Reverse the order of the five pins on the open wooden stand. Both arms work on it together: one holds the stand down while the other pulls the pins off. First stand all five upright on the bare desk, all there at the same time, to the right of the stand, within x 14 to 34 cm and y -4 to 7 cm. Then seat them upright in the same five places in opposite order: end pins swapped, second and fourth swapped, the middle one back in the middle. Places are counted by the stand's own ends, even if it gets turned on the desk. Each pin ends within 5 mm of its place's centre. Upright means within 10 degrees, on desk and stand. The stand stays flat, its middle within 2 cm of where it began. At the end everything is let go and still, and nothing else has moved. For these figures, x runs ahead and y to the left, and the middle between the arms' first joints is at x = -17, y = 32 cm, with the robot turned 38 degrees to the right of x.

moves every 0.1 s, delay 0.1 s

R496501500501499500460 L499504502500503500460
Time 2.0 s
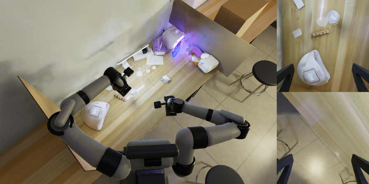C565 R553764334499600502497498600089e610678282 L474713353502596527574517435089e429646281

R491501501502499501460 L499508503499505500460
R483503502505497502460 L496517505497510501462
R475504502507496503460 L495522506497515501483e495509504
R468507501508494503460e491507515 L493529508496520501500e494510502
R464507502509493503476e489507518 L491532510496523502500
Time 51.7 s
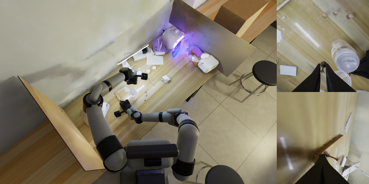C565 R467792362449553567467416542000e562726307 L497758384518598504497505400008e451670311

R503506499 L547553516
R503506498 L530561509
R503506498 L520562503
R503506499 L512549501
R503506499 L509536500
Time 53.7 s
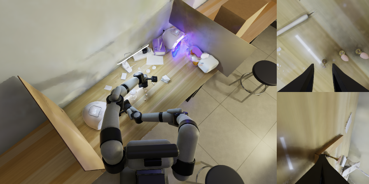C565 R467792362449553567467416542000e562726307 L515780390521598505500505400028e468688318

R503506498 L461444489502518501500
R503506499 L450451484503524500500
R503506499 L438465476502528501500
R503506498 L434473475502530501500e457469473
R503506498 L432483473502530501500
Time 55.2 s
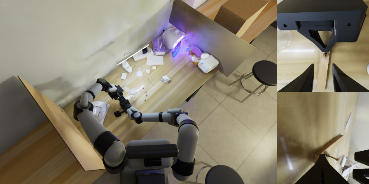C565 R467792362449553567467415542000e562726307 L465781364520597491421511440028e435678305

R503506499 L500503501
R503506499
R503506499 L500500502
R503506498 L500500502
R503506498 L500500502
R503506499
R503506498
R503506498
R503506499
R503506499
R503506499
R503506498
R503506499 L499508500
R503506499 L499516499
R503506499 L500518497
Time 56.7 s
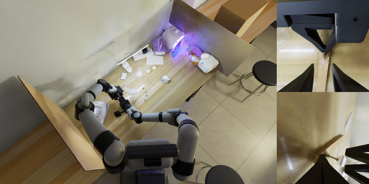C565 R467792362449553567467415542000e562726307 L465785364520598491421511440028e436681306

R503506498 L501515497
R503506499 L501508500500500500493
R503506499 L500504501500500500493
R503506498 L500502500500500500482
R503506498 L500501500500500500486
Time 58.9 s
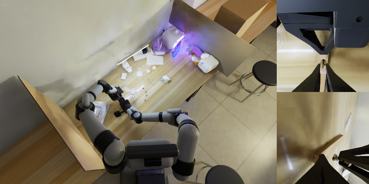C565 R467792362448553567467415542000e562726307 L464786364520598491421511440008e436681306

R503506498
R504506499
R503506499
R503506499
R503506498 L500486500
R503506498 L500472500
R503504499 L502450503501499500500
R503503499 L505436503501498500500
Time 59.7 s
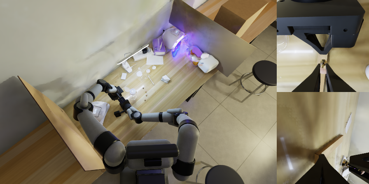C565 R467792362448553567467415542000e562726307 L465779362520597490421510439008e435677304

R503501500 L522439505501491501500
R503499500 L537448507501485501500
R502497501 L556468507500479501500
R502495501 L563485508499475502500
R501492502 L569499509498473502500
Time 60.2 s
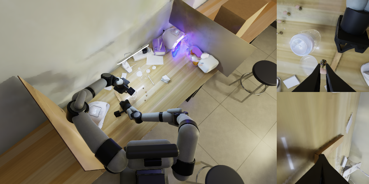C565 R467792362449555566466417544000e563726307 L481756366522598496440510420008e437662300

R501489502 L572505509499471501500
R505485496 L571512512500471500500
R508482489 L573517512500473500500
R514481477 L563534511499477500500
R521481468 L555545510499481500500
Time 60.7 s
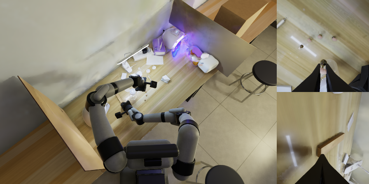C565 R471789356450557565465418546000e567724307 L513762372519598503487506401008e454668311

R525484463 L537557504499489500500
R526484466503501501500 L524562500499495499500
R518484476503501502500 L511552501
R511485485504500502500 L504539502
R504486497504500502500 L504521502
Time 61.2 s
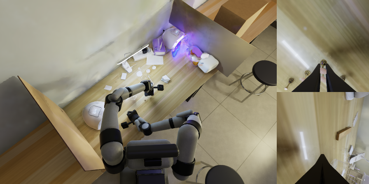C565 R482787338451559564465419547000e578721303 L525787374519598503503503400008e469689318

R499489501503499502500 L505511502
R497489506504500502500 L504503503502500500521
R497488506504500501500e502501499 L502500504503500500521
R496488506504500502500 L502499504503500500514
R497491504 L501499504
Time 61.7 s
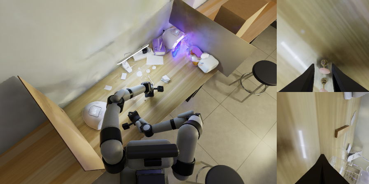C565 R483786337450557565465418546000e580721302 L526791374520598504503504400027e470692318

R498493505 L501499503
R498494504 L501499503
R499496503 L500500502
R499497502 L500495502
L500490501
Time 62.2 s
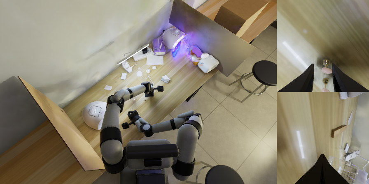C565 R483784338450556566466417545000e580721302 L526791375520598505503505400027e470692318

L498476500
L493463502
L480474502
L468492501
L475509499
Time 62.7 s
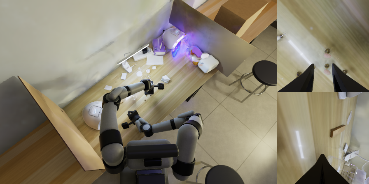C565 R483784338449555566467417544000e580721302 L523780375520598507501507400027e466685317

L487516499
L503510498
L505504498
L502500500
hold
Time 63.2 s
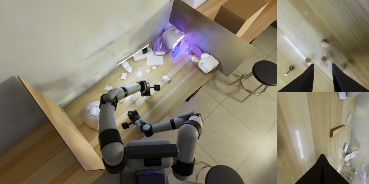C565 R483784338449555566467417544000e580721302 L519785374520598505503505400027e463686317

hold
hold
hold
L497505500
L495510499
L496515499
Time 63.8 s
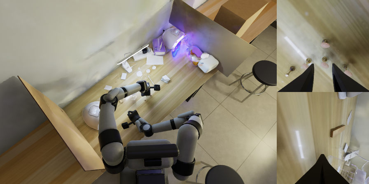C565 R483784338449555566467417544000e580721302 L518785374520598506502506400027e463687317

L498519498
L500514499
L504509497
L503503499499501500479
L501501499499500500479
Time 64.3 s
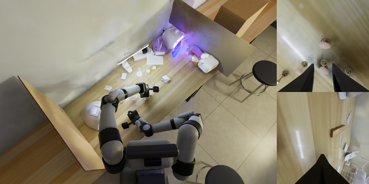C565 R483784338449555566467417544000e580721302 L517791374519598506502506400023e463690317

L501500499499500500490
L502500498
L501500498
L501500498
L501495498
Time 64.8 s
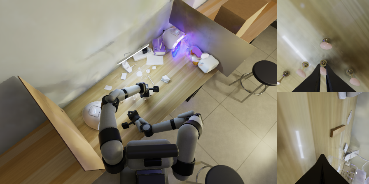C565 R483784338449555566467417544000e580721302 L517791374519598506502506400008e464690317

L501490498
L500473500
L497459501
L489444502
L482437501
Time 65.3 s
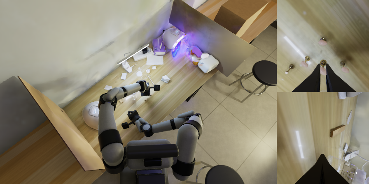C565 R483784338450555566467417544000e580721302 L518781373519598505501505400008e461683316

L466440500502506500500
L454446499503513500500
L441458497503523500500
L434468495503529500500
L430483493503533499500
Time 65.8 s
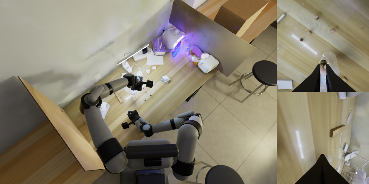C565 R483784338450555566467417544000e580721302 L501755370522598502475508404008e446663306

L429493492503534499500
L434515491502530500500
L439534491501525500500
L460553491500516499500
L477561494500508499500
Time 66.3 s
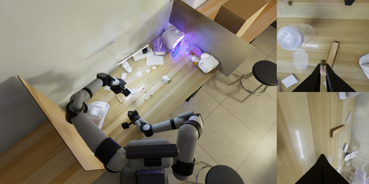C565 R483784338449555566467417544000e580721302 L470761365520598494429510431008e433665299

L492554497500503499500
L503544497
L505529500
L504518503
L503508503
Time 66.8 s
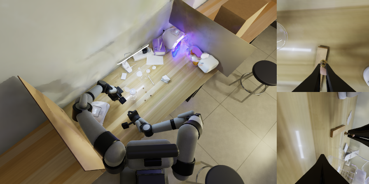C565 R483784338449555566467417544000e580721302 L464783362520598491425509434008e434678304

L504501503
L504498503
L503498503
L503498503
L503498503
L502499502
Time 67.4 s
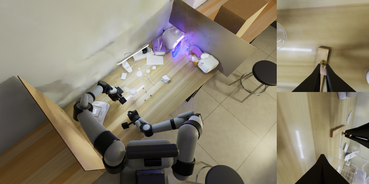C565 R483784338449555566467417544000e580721302 L465784363520598492425510434008e434680304

hold
hold
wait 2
L500503498
L499507497
L499510497
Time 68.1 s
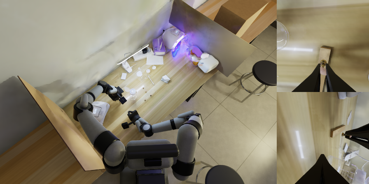C565 R483784338449555566467417544000e580721302 L465785363521597493425511435008e434680304

L498511498
L499510499
L499508500
L500505500
L500504500
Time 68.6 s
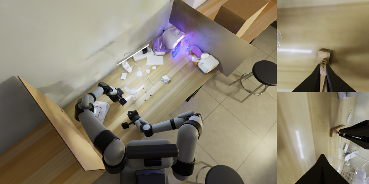C565 R483784338449555566467417544000e580721302 L465789362521597492425511435008e435682305

L500502501500500500521
L500501501500500500521
L500500500500500500514
hold
hold
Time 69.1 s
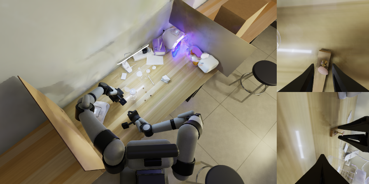C565 R483784338449555566467417544000e580721302 L465790362521597492425511435027e435683305

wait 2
L498498498
L497496497499499501500
L498486498
L498478500
L498461500500497501500
L499448500499493502500
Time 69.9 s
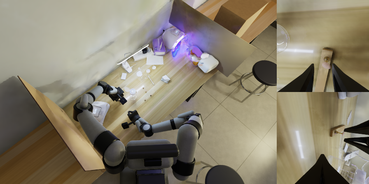C565 R483784338449555566467417544000e580721302 L466783362522597492425512434027e434678303

L511441501499482502500
L523442502499473502500
L541457498497466502500
L552470499497462502500
L561488498497465502500
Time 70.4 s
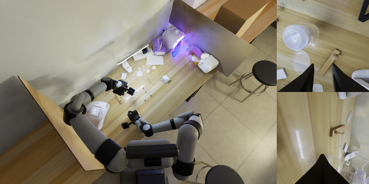C565 R483784338449555566467417544000e580721302 L478758364522598500461509409027e434662297

L568499498497468501500
L568513500498478500500
L565526497498487500500
L549545496497494500500
L536556496497498500500
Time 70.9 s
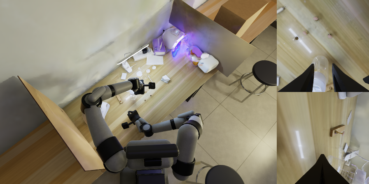C565 R483784338449555566467417544000e580721302 L509762366519598508501507400027e448667309

L519553496
L509544496
L503531497
L500523499
L500512497
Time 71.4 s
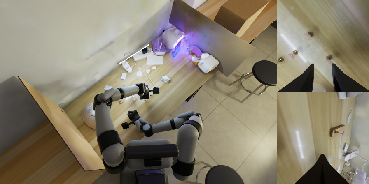C565 R483784338449555566467417544000e580721302 L516782366519598506503505400027e456682315

L500505498
L500502498
L500501499
L501501499
hold
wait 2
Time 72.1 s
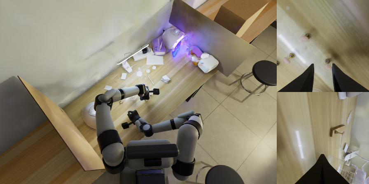C565 R483784338449555566467417544000e580721302 L516784365520598505503505400027e457684315

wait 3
L497502496
L494503491
L494512493
L497520497
L499519499
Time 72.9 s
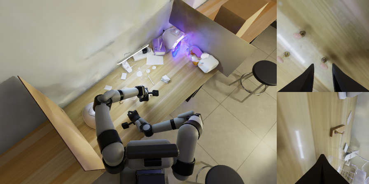C565 R483784338449555566467417544000e580721302 L515787364519598506502506400027e456685315

L501514497
L502506499500501499479
L501502500500500500479
L500501499500500500489
hold
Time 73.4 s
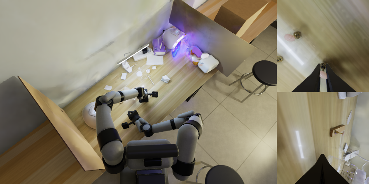C565 R483784338449555566467417544000e580721302 L515792363520598506502505400008e456688315

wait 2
L499494499
L499488500
L498467501
L497450502500501500500
L486437502501513500500
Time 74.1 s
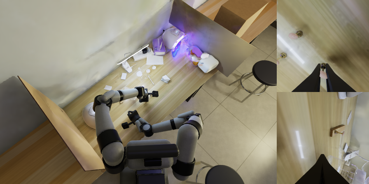C565 R483784338449555566467417544000e580721302 L515785363520598506501506400008e454683314

L475432503501524500500
L453439508504535500500
L438452508504542500500
L425470508503543500500
L422480509503541500500
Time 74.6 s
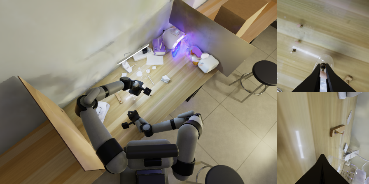C565 R483784338449555566467417544000e580721302 L499757363523597497446510416008e443663304

L425501509502531500500
L431517509501522500500
L449543505499511500500
L466559503499503499500
L487559500
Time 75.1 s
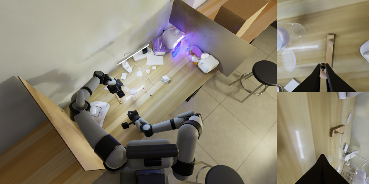C565 R483784338449555566467417544000e580721302 L464765367518598491417510446008e435670302

L502549498
L507531500
L506519502
L503507502
L502500503
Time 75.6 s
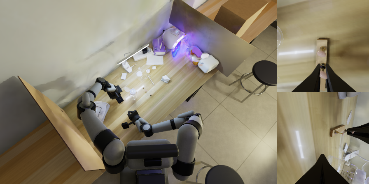C565 R483784338449555566467417544000e580721302 L462785365519598489416510446008e437683307

L503497502
L503497502
L503497502
L502497503
L502498502
L502499501
hold
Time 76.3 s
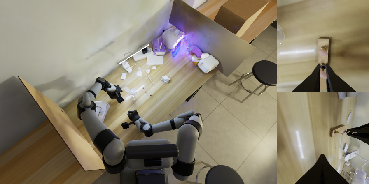C565 R483784338449555566467417544000e580721302 L463784366520597489416511446008e437684307

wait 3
L500503498
L501507496
L499510497
L499512498
L498511499
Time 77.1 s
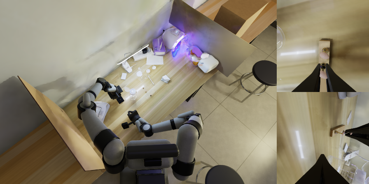C565 R483784338450555566467417544000e580721302 L463786365520597489416512447008e437684307

L498509500
L498506501
L499505501
L499504501500500501521
L498502501500500501521
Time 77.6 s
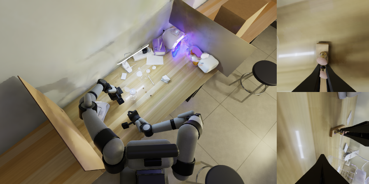C565 R483784338450555566467417544000e580721302 L463789365520597489416511448011e438687308

L499501501500500500515
L498501500
L498501499
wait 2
L498498499
L497496498500499501500
L497485499
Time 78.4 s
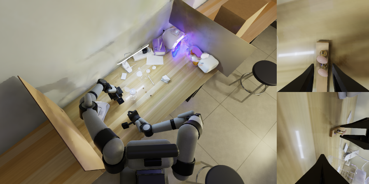C565 R483784338450555566467417544000e580721302 L463789365520597489416511448028e438686308

L498474501
L499454503500498501500
L500440502500496501500
L513435504499483502500
L524437506499470502500
